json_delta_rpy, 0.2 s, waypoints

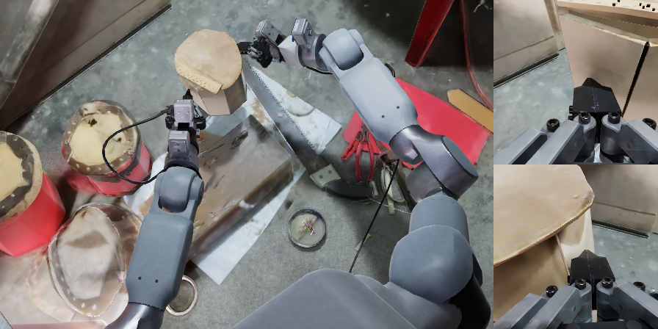R 689 -341 291, 73 51 -45, 57 -82 0, 0. L 651 -187 286, 77 -53 -35, -57 -82 0, 0. Camera 88 35 1452, 27 -19 -95, -57 -82 0

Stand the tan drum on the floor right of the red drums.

{"right": {"position": {"x": 2.7, "y": 19.2, "z": -1.0}, "rotation": {"roll": 1.1, "pitch": 0.0, "yaw": 2.3}}, "left": {"position": {"x": -0.6, "y": -20.0, "z": 10.2}, "rotation": {"roll": -1.5, "pitch": -0.4, "yaw": -1.5}}}
